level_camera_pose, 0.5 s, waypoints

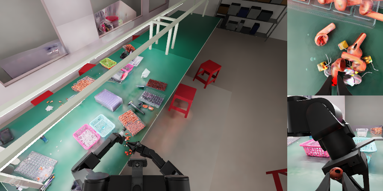R -124 1119 435, -92 -19 35, 35 3 94, 13. L -175 1198 513, 33 88 33, 80 -7 -60, 6. Camera 1215, 1 75 66, 100 -1 0
R469780359408481535535503594013 L456799378533588533580493440006

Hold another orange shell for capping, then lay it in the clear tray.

R469781359408486538538501593009 L455793376533588533580493440000
